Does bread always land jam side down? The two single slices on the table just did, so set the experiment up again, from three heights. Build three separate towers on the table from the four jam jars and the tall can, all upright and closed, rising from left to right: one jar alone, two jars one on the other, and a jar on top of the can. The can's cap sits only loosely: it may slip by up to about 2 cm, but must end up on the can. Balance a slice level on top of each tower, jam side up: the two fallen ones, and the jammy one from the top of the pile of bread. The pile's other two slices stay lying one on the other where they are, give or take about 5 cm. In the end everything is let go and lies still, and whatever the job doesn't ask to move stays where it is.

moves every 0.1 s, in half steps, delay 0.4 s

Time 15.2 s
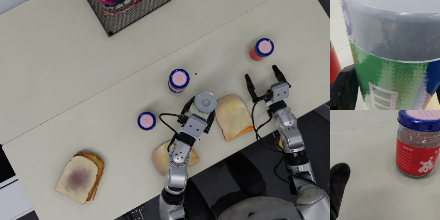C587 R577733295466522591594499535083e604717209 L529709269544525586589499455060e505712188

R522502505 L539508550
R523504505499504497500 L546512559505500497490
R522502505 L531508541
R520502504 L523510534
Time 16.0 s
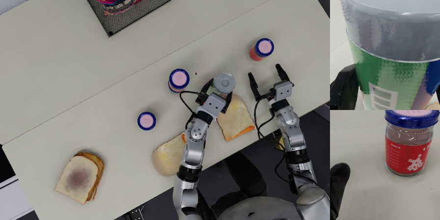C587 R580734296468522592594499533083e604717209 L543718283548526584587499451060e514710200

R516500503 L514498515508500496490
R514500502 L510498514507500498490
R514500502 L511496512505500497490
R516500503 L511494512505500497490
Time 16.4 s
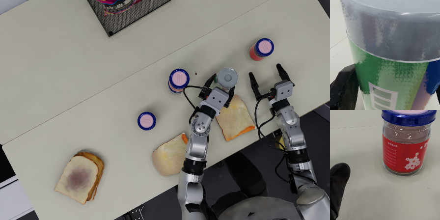C587 R581734297468522592594499533083e604717209 L546722288547526584587499451060e518708203

R512502502 L512496510506500495490
R508502501 L508496509506500495490
R504502499 L506496506
L506496502
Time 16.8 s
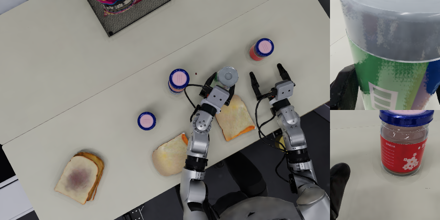C587 R581734297468522592595499532083e604717209 L547724289547526585588500452060e519707204

L504496501
L504494501
L506494502
L504496501
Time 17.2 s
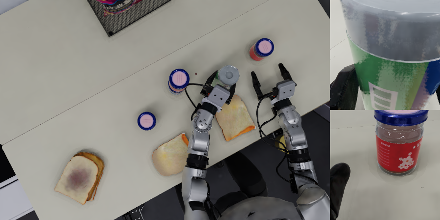C587 R582734297469522592595500532083e605717210 L548725290547523585588500452060e520706205

L502496501
L502496501
L502496501
L502496501
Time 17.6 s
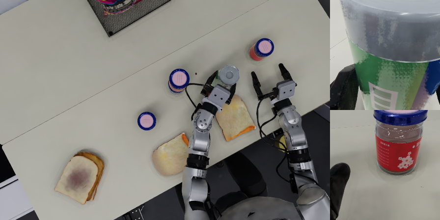C587 R582734297469522592595499532083e605717209 L548724290547523585588500452060e520706205

L502496501
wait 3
L502498501500500500525
L500500500500500500525
L500502500500500500520
L498506499
L483506474
L469502446
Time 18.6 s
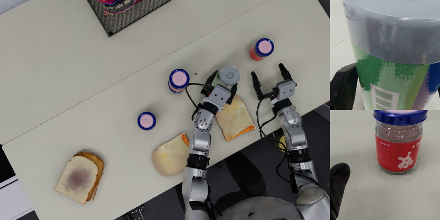C587 R582734297469522592595499532083e605717209 L549724291547522585588499452072e521706205

L471496440
L477490440498500499500
L474494435495496494500
L472498437492494491500
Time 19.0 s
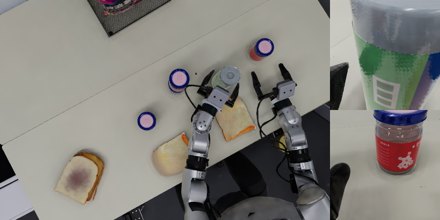C587 R582734297469522592595499532083e605717209 L546725288546522586588499453083e519708203

L469496444488486484500
L466498447484476478500
L465504445479470472500
L464504447479470472500
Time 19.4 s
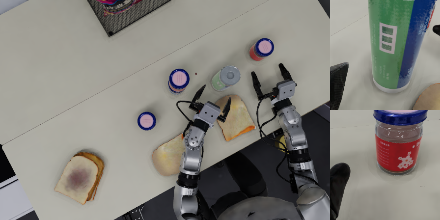C587 R582734297469522592595499532083e605717209 L541725277545524586589498454083e515715191

L466504447481470473500
L469506446482470471500
L469508446482470471500
L469508446482470471500
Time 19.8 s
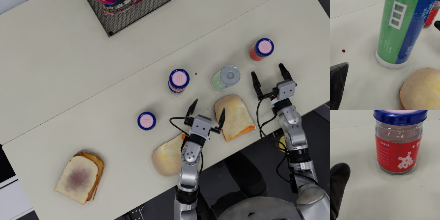C587 R582734297469522592595499532083e605717209 L535724267536526590593482468083e516719181

Re498500499 L482506463489482482500e523504474
R495502517 L484508464490482480500
R495502517e493500517 L491510474492488487500e511502478
R497504510e495500509 L497510482494494492500e499500483
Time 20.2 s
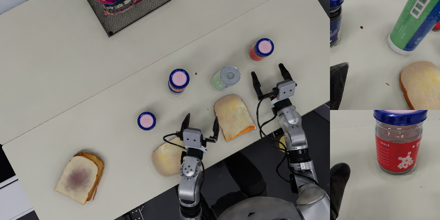C587 R582734297469522592595499532083e605717210 L529725258522531593593464490083e521721174

R495504517 L496508473492490487500
R495500517e493498517 L497508476494490486500e509500478
R492504527 L491510463492484479500
R495502517e494496519 L493510475494490486500e509500478
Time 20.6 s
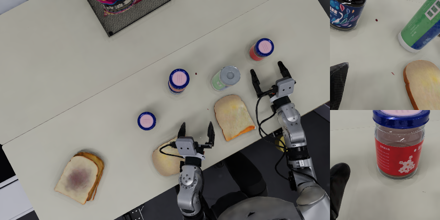C587 R582735299469522592595500532083e604717212 L525725254514533593589455502083e525721170

R496500511e496498511 L499506483495494490500e501500484
R493500517 L496508473492490485500
R490498518e492496518 L499508477494490487500e507498477
R494500511e494498511 L503508484497494491500e500498481
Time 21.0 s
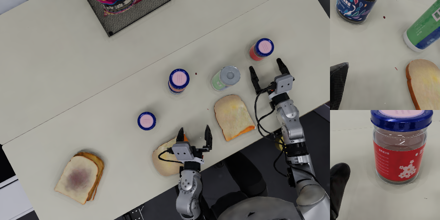C587 R581735302469522592595500532083e602716214 L523725250509534593585449510083e526721167

R493500517 L497508476496490486500
R491498516e493496517 L500512475494490486500e510496476
R491500522 L491510463492484479500
R493498515 L495506475494488486500
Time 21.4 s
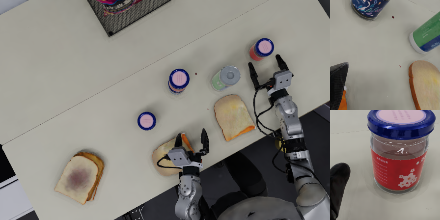C587 R580735305470523593595500531083e601716218 L520725247504536593581444518083e528721164

R493498510e494496511 L501508484495494490500e504496482
R491498514 L498510479495492488500
R489494513e493496515 L502510480495494488500e502496475
R491496516 L498508474495488484500
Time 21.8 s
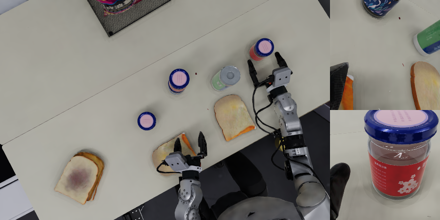C587 R580736308470523593595500531083e600715220 L518725243499538593575439525083e529721161

R490496518 L494506473495486484500
R491496516 L497508476497490484500
R493498508e496496507 L502506486499496491500e498496480
R493496508 L503508484497496491500
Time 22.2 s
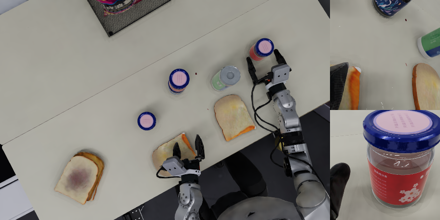C587 R579736310470523593595500531083e599714222 L517726241496539592569435531083e530720158

R492492512 L500510479495492488500
R491492514 L502510480496492486500
R491494514 L500508481497492489500
R491494514 L498510479495492488500
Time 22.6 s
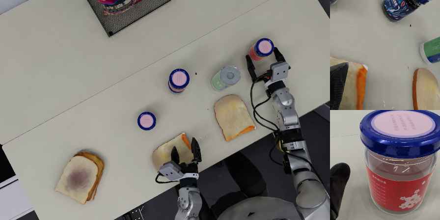C587 R579736311470523592595500531083e598714224 L514725238491540591563432536083e532719156

R493496510e495496509 L503508484497496491500e500494481
R493494508 L503508484497496491500
R493494508 L502510486497496491500
R493492508 L508510488496498492500
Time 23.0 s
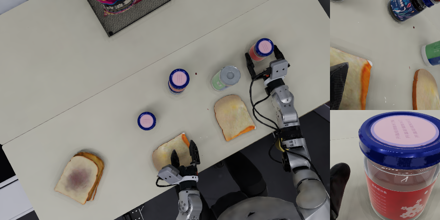C587 R578736313470523592595500531083e597713226 L513726236489541590558429540083e533719154

R494492506 L509508492497500495500
R494492505 L509508492
R492490504 L507510492
R492490504 L509510492
